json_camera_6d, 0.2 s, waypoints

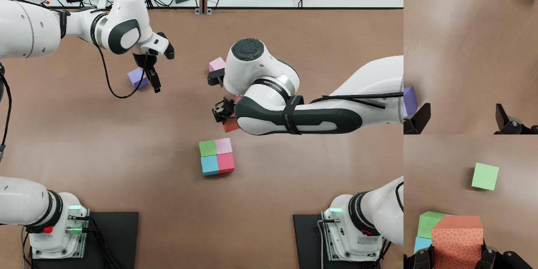R 102 -54 897, 0 37 93, 94 -31 12, 57. L -186 -194 1023, 7 56 83, 42 73 -53, 89. Camera 1022, 0 -36 -93
{"right": {"position": [0.102, -0.054, 0.897], "rotation": [-0.334, -0.875, 0.349, 0.943, -0.311, 0.120], "gripper": 0.057}, "left": {"position": [-0.186, -0.194, 1.023], "rotation": [0.905, -0.384, 0.185, 0.421, 0.734, -0.534], "gripper": 0.089}}

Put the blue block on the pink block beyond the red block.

{"right": {"position": [0.066, -0.026, 0.883], "rotation": [-0.258, -0.898, 0.356, 0.966, -0.241, 0.092], "gripper": 0.017}, "left": {"position": [-0.223, -0.229, 1.037], "rotation": [0.891, -0.413, 0.187, 0.451, 0.772, -0.447], "gripper": 0.089}}
